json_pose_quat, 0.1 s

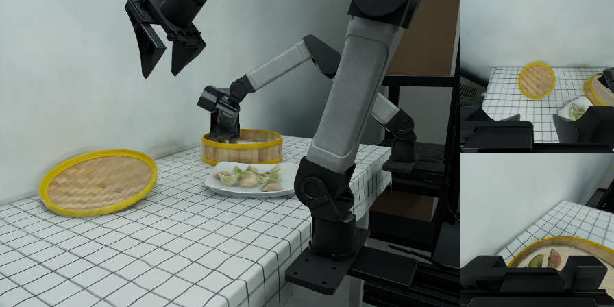R 535 -177 42, 60 -64 -49, -76 -65 -8, 42. L 333 303 289, 75 -2 -66, -1 -100 2, 72. Camera -154 813 303, 54 -81 -24, -83 -55 -1
{"right": {"position": [0.535, -0.177, 0.042], "rotation": [0.181, 0.776, -0.378, 0.472], "gripper": 0.042}, "left": {"position": [0.333, 0.303, 0.289], "rotation": [0.011, 0.912, -0.003, 0.411], "gripper": 0.072}}

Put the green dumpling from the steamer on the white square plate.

{"right": {"position": [0.539, -0.176, 0.044], "rotation": [0.170, 0.776, -0.382, 0.472], "gripper": 0.043}, "left": {"gripper": 0.073}}
